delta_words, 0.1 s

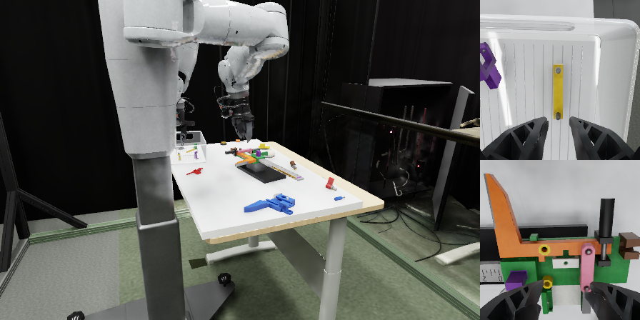R 23 291 1135, 14 99 8, -50 0 86, 39. L -263 361 1270, 1 100 1, -97 1 -23, 17. Camera 422, 0 32 95, 100 0 0

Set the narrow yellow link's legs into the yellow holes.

R right 0 open 1 L right 0 tipaway 0 close 1
